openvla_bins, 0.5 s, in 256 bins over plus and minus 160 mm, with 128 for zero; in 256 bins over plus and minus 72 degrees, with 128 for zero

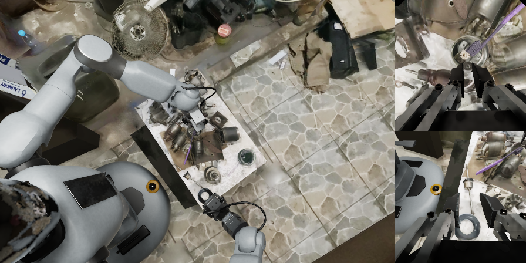R 21 262 1121, -55 -40 73, 70 -69 15, 32. L -14 -27 1253, 8 35 93, -85 51 -12, 16. Camera 1288, 2 -21 -98

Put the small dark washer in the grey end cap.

128 128 128 128 128 128 84 128 136 145 128 128 128 0
